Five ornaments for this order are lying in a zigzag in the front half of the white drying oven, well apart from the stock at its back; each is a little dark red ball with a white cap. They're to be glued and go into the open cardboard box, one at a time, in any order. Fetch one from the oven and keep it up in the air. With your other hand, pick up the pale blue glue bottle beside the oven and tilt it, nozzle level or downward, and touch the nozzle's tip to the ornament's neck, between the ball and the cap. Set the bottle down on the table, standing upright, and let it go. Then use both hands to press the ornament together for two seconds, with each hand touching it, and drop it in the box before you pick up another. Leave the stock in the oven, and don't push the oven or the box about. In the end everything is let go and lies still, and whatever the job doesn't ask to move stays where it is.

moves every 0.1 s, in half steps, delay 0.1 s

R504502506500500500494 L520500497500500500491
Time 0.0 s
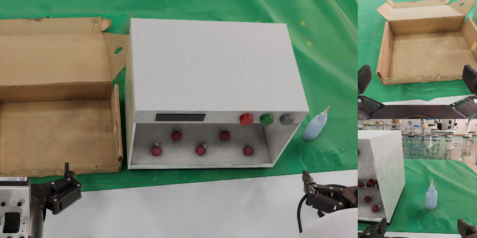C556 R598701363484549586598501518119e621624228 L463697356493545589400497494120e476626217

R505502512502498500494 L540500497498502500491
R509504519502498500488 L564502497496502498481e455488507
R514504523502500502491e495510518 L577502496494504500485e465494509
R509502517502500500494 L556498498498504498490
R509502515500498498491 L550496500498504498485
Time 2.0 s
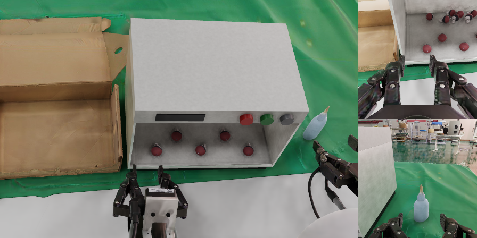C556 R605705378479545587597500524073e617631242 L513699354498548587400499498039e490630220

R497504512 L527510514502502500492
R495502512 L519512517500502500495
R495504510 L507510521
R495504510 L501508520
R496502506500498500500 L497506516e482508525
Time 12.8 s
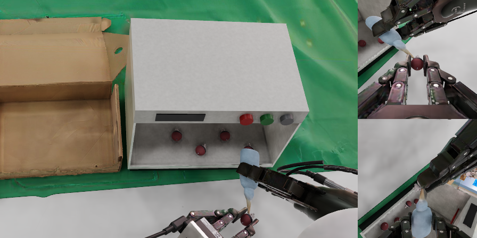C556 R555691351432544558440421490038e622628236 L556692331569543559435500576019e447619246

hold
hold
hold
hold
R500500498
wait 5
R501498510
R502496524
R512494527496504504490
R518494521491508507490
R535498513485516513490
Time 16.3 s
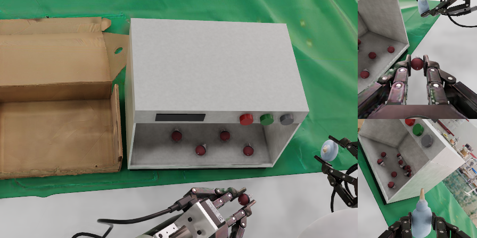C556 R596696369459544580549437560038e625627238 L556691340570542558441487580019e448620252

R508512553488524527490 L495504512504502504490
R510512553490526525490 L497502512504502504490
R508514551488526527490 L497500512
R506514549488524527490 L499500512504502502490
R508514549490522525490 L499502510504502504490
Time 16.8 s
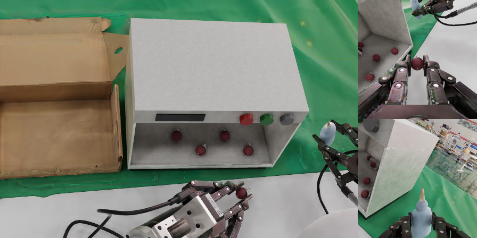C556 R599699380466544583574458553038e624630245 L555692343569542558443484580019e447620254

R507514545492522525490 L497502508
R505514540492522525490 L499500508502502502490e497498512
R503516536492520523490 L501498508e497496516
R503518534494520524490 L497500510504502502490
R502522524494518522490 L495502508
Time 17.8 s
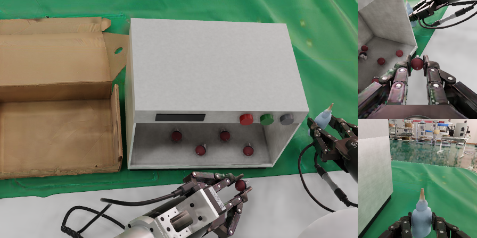C556 R602709393477545586596496528038e615634258 L556691347569543558445478581019e448620257

R500508506500504504490 L494504504
R502510504 L496504502502500502490
R500508506500502504490 L496502502
R498508506
R498508506
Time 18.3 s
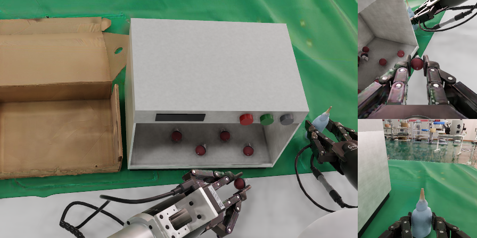C556 R602713393478545587597499525038e612635260 L555691347569543558446477581019e448620258

R498506504
R500506500
R500506498
R500506498500500500530
R500504498500500500530
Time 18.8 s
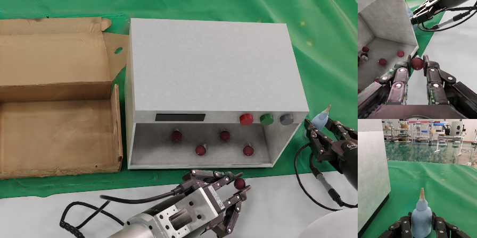C556 R602713394478544587597499525040e611635262 L555692347569543558446477581019e448620258

R500502500500502502525
R498498504500500500509
R500498502
hold
hold
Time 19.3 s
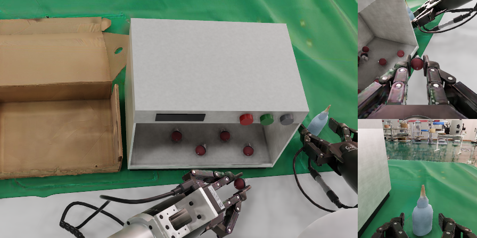C556 R602714393478545587597500525067e611635261 L555692347569543558446477581019e448620258

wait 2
R505490484
R508482467
R512478445
R513474435
R510484453
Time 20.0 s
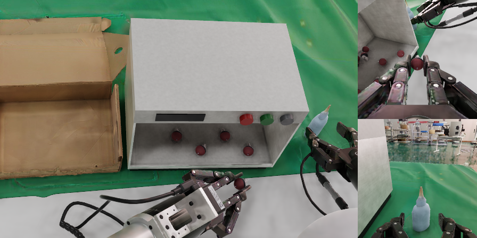C556 R604709387478544587597500525067e614634253 L555692347569543558446477581019e448620258

R491484453498492502493
R478476444498486506493
R483486457498488504495
R471490464498486506489
R455482461497478510490
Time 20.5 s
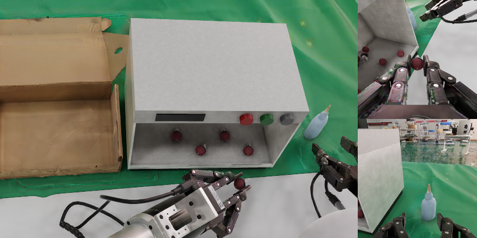C556 R601704376470544584595503532060e620630243 L555692347569543558446477581019e448620258

R447484456495474510483
R447486460493474510488
R445488464493474510484
R446490468495474510489
R448490474493476510485
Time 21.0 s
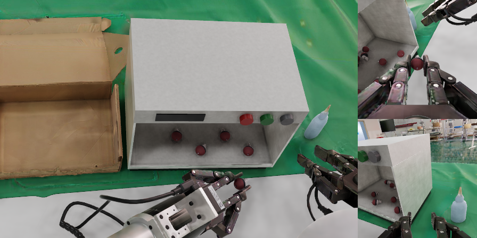C556 R589700367450544574585511551040e629627243 L555692347569543558446477581019e448620258

R452492476493478508489
R453490479494480506486
R456492477494480506491
R457492479496480506488
R459494481494482506492
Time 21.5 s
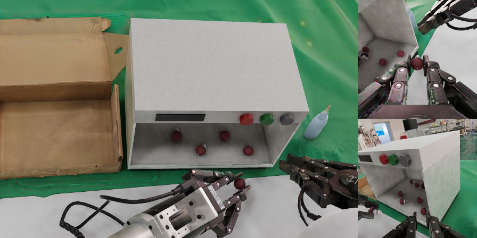C556 R575697359432544559571521567017e634625249 L555692347569543558446477581019e448620258

R461496483494484504493
R463496483496486504500
R465496483494486504500
R467498484494488504500
R471498488498490502494
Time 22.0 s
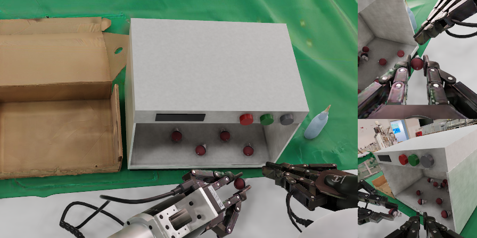C556 R566696355423543547561527575007e636625255 L555692347569543558446477581019e448620258

R471500486496492502494
R473500490496494502500
R473500492
R482500495500496502500
R484500495
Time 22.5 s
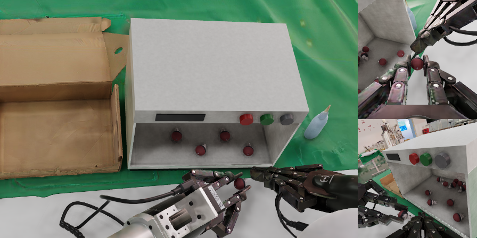C556 R560696352420544541556529578000e636625258 L555692347569543558446477581019e448620258

R486502495498498500500
R484500495
R488498493
R491498491
R493500489
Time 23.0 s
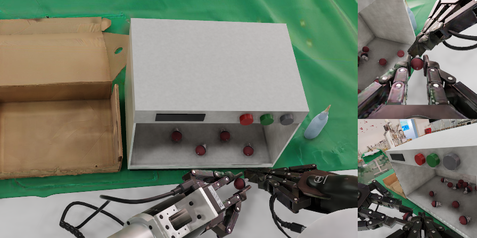C556 R557695351419544540555529578000e635626258 L555692347569543558446477581019e448620258

R495500492
R495500492
R495500492
R494500494
R494500494
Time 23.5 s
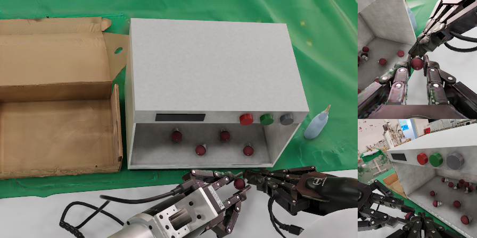C556 R556695350420544541555529578000e635625256 L555692347569543558446477581019e448620258

R496500494
R496500494
R494500494
R494500494
R496500494
R496500496
R496500496
R496500496
R496500496
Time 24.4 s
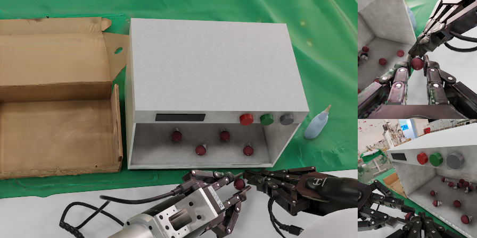C556 R556695350420544541555529578000e635625256 L555692347569543558446477581019e448620258

R496500496
R496500496
R496500496
R496500496
R496500496
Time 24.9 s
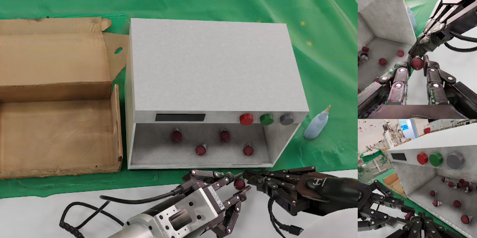C556 R556695350420544541555529578000e635625256 L555692347569543558446477581019e448620258

R496500496
R496500496
R496500496
R496500496
R496500496
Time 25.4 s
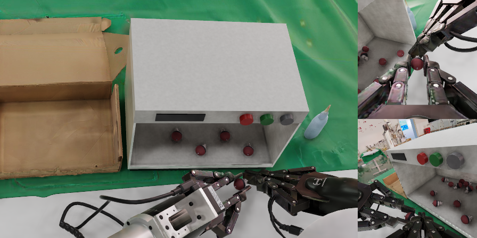C556 R556695350420544541555529578000e635625256 L555692347569543558446477581019e448620258

R496500496
R498500496
R498500496
R496500496
R496500496
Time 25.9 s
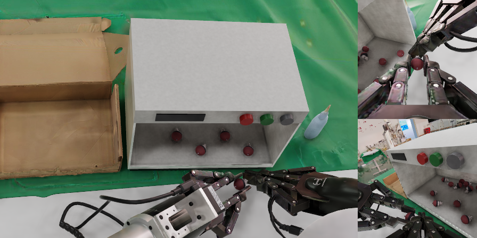C556 R556695350420544541555529578000e635626256 L555692347569543558446477581019e448620258

R498500496
R502504504
R507506511
R511508519 L480498505502494498490
R516508527 L460496505504490496490
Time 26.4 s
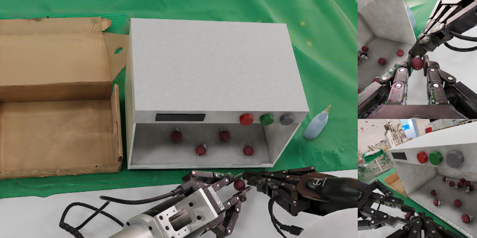C556 R556696350419544539554530579000e635626258 L554691348569542559445477580019e447619258

R524502524 L438504495502486496490
R531496516 L430504493502484494490
R531496512 L436506493502486494490
R537498519502508498514 L436508493500486498490e491490463
R539500521504512496508 L432504495500484500490e491492453
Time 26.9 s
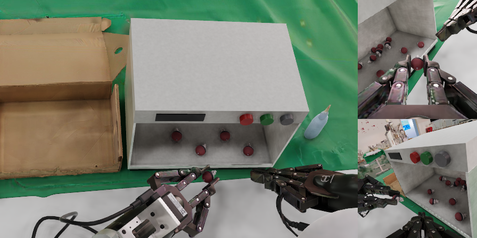C556 R561696352419543539554530579001e636625260 L539690349562536569434476572019e443615254

R539504519504510496506 L436502497498484498490
R541504521506512496506 L438500497498484498490
R550506526506518494506 L432498499496482500490
R543506519504516496500 L446500496496486500490
R541504521504514496510 L446498498496486500490
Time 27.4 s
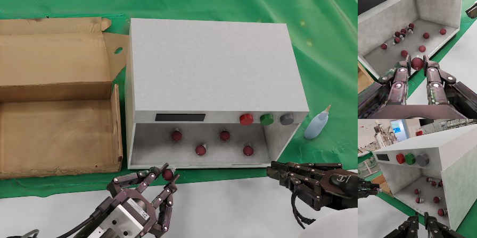C556 R569696356424544548562526574012e637625256 L522690349552537577425477561019e440612246

R548506528506518494509 L436498499494482502490
R540504523504516496506 L450498498496486502490
R539506519504516496510 L452498496494488500490
R548506526506518494509 L438500499492484501490
R539506519504514494506 L454498501496488502490
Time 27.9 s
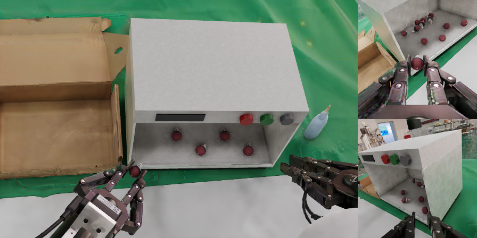C556 R578697360432544558571521567026e635625251 L506689350540541582417478551019e438608240

R539504521504516494509 L458498499494488500490
R546504525504518494508 L440500502490482501490
R535506517502512496505 L462498503494490502490
R537504519504514496509 L468496504496490500490
R544506523504518494508 L447502506492484499490
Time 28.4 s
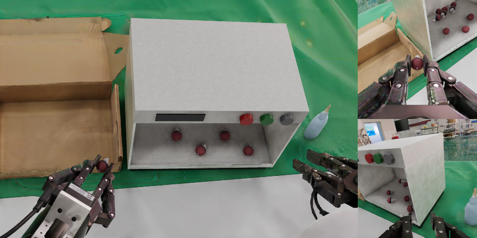C556 R586698363440544567578516560037e634625247 L494689351529546584412479542019e436604236

R550508524505520492512 L439500512490482499490
R548506526505518492508 L443498514492482501490
R546508523503518492510 L450498520494482500490e498500504
R544508523505518492507 L456498527494480500490e499504512
R540506523504518494510 L463500535494480500490
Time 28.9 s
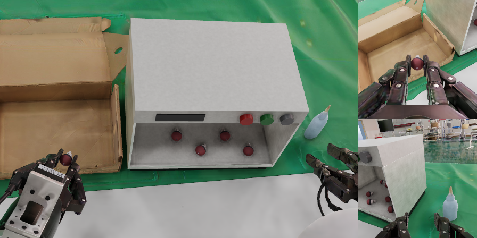C556 R594700368451544575586511550051e630626243 L479690353516552584406481530019e435602236

R540508523502518494507 L479502541494484498490
R540508525502516494508 L483508541496486498490
R534508525502514494505 L485512541496486498490
R532510526502516494507 L488522533496488498490
R530510526503514492505 L492520533498490500490
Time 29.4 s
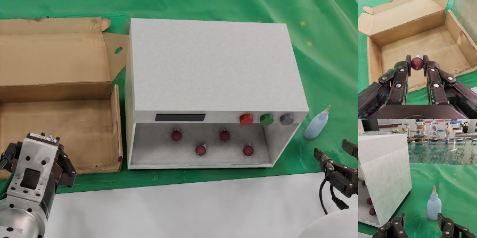C556 R602702373464544582592506538064e625628242 L470693363502557582403483514019e436607244

R522510526500512494500 L494528526498492500490
R520510528500512496500 L498528524498494498490
R508508525502510496500 L499530518
R506510523502508496500 L501528516
R507506515500506498500 L504518506
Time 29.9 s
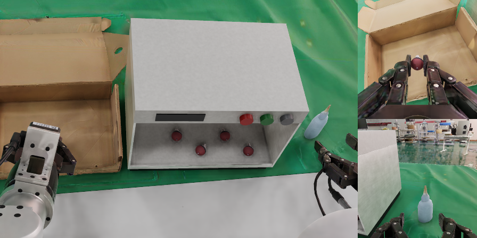C556 R604704378472544585595502530068e621630244 L468699369497558581402483509019e441613249

R511506515500506498500 L504516506498498500490
R509506517500506496500 L503516508
R509506515 L504514506
R507504513 L504512504
R507506511 L506512506500498498490
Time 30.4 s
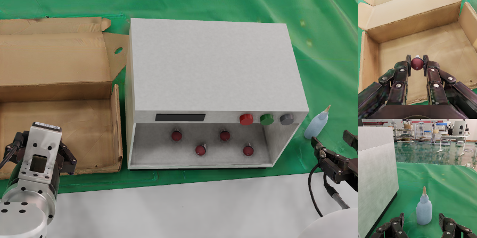C556 R604705381475545586596501528068e618632246 L468703371496559581402483508019e443616251

R507506511500504498500 L506512506
R507506513500506498500 L504512506
R509504513500506498500 L502512506
R507504511 L504508504
R510504507 L504504502500498498526
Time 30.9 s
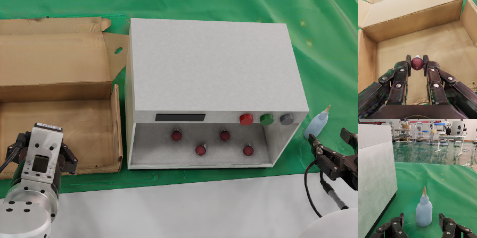C556 R603706383477545586597500526068e617632247 L468706373496559581402483507019e445618252

R510502505 L504502500500500498526
R510502503 L504502500500500500520
R510502503 L502502498498500500507
R512500503
R508500503
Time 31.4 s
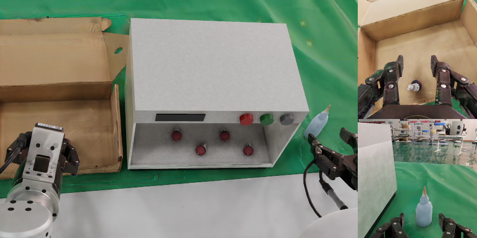C556 R603707383477545586597500526068e616632248 L468707373495559581402483507043e445618252

R506500502
hold
hold
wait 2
L501486486502502498500
L502472470502504498500
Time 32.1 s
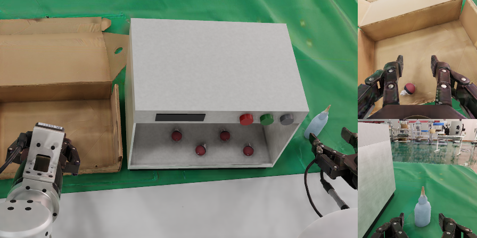C556 R604707383478545587597500525068e616632248 L469706372496559581402484507043e445617251

L510462445502506496500
L517452431504508494500
L527472428502506494500
L537488431502506496500
L532496448
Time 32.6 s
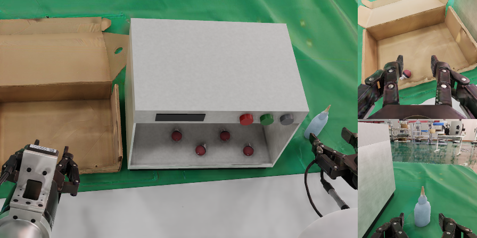C556 R604707383478545587597500525068e616632248 L471697361502556583402486511043e439610241

L539504459500502496500
L555502466502504496500
L546506473
L549506484500504496500
L563502491502504496500
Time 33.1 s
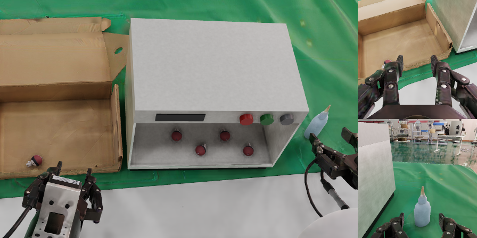C556 R604707383478545587597500525068e616632248 L483696351507554584402489515043e442611234

L549506492
L550504496500504496500
L562504501502506496500
L574504503502506494500e541534493
L570506505502504496500e540534495
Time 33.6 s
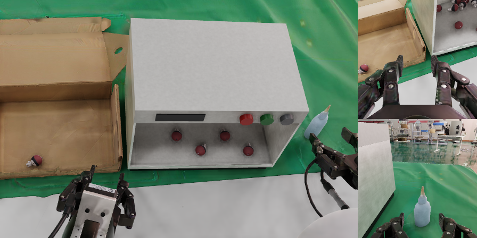C556 R604707383478545587597500525068e616632248 L498697350512553584402491519043e448617233

L562506507502502496500
L562506509502504496500
L557504510500504496500
L557504510500504496500
L555504510502504496500
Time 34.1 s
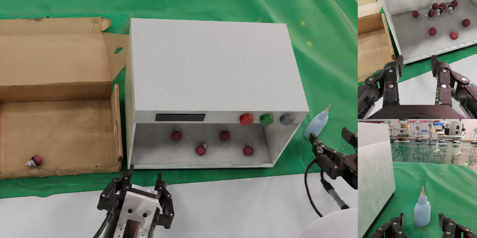C556 R604707383478545587597500525068e616632248 L514698352517551584403495523043e457624234

L551506510502504496500
L547508510500504496500
L545506511500504498500
L543506511502504498500
L543508511502504496500e532516502
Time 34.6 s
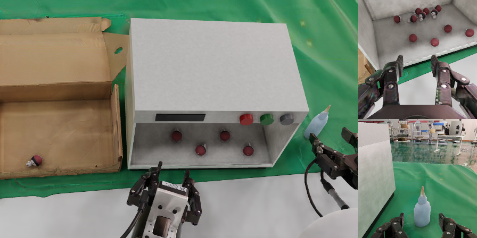C556 R604707383478545587597500525068e616632248 L526699355521549584404497526043e464629237

L537510511
L531510514500502498500
L525510518
L523512518500502498500
L513506511
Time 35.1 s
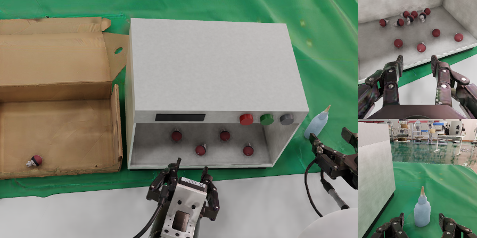C556 R604707383478545587597500525068e616632248 L534701358524548584404499528043e470632239

L507508513
L507510515500502498500
L507508513
L501506512
L503506512
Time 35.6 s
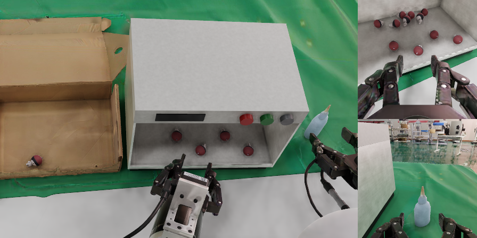C556 R604707383478545587597500525068e616632248 L536703361526548584405500530043e471633242

L503506512
L505506510500502500500
L505506512
L503506508
L502502502
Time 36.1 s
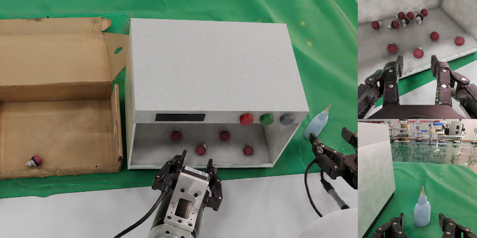C556 R604707383478545587597500525068e616632248 L537704364527548584405499531043e472634244

hold
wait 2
L503504508
L505508514
L508514525
L510518531
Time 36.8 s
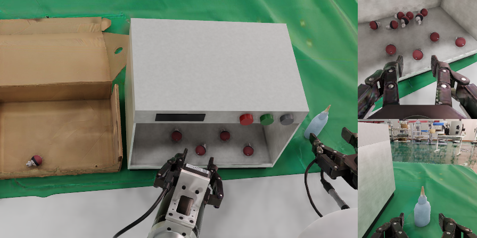C556 R604707383478545587597500525068e616633248 L538706366527548584405500531043e474634246

R499504508 L508518531
R501508514 L508518531
R496510522 L506514523
R494512524 L505510516
R490510523 L501506508500500500465
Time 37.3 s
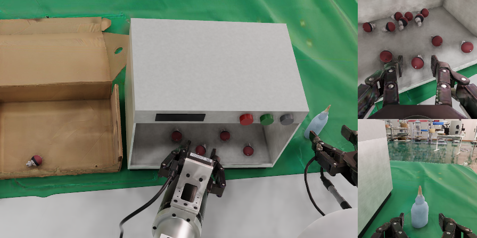C556 R605708386478545587597499525068e616633251 L540709372527547584405500531043e479636252

R490510523 L500502504500500500465
R490508521 L500500500500500500475
R491508519 L500500500500500500491
R491506515 L500500500500500500491
R489506515 L500500500500500500491
